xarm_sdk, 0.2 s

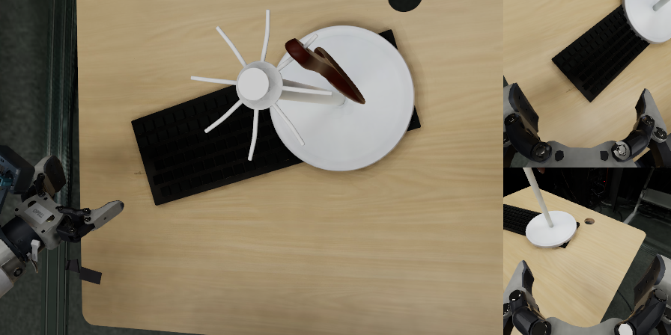R 392 -341 208, 81 56 -19, 58 -82 3, 126. L 416 270 146, 61 -46 -65, -43 -88 22, 126. Camera 442 -215 877, -1 32 -95, -1 -95 -32
right.set_servo_cartesian([392.4, -341.3, 208.1, 171.1, -79.2, 43.9])
right.set_gripper_position(850)
left.set_servo_cartesian([416.5, 269.6, 146.1, 161.1, -46.7, -12.1])
left.set_gripper_position(850)

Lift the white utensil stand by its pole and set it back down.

right.set_servo_cartesian([401.0, -311.6, 187.3, 168.5, -80.2, 50.6])
left.set_servo_cartesian([437.7, 248.5, 138.4, 156.4, -45.2, -11.8])
